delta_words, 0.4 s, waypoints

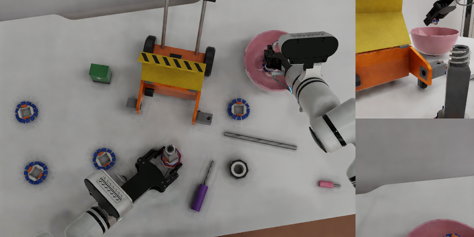R 227 868 384, -7 70 71, 100 0 10, 38. L -22 959 153, 66 39 64, 70 -1 -72, 46. Camera 975, 0 97 25, 100 0 0

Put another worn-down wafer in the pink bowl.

R right 5 down 23 away 9 cw 2 tipleft 1 close 38 L right 0 tipaway 0 close 45
